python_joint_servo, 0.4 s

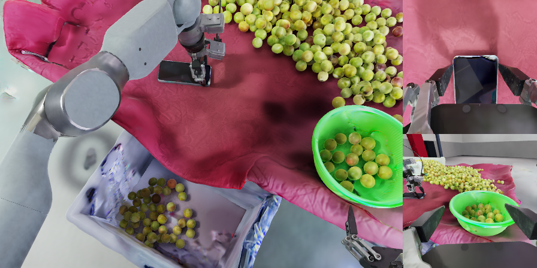R joints -100 61 72 135 40 -33 -23, 423 -337 212, 94 24 -26, 26 -97 4, 101. L joints -24 -86 110 -16 -66 20 70, 704 134 -9, 4 -20 -98, -95 -30 2, 76. Camera 233 -41 831, 32 13 -94, 37 -93 0
right.servo_j([-1.743, 1.063, 1.261, 2.350, 0.699, -0.570, -0.410])
right.gripper.move(0.101)
left.servo_j([-0.428, -1.496, 1.913, -0.279, -1.154, 0.345, 1.220])
left.gripper.move(0.076)

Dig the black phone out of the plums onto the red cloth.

left.servo_j([-0.424, -1.497, 1.913, -0.277, -1.154, 0.354, 1.220])
left.gripper.move(0.101)
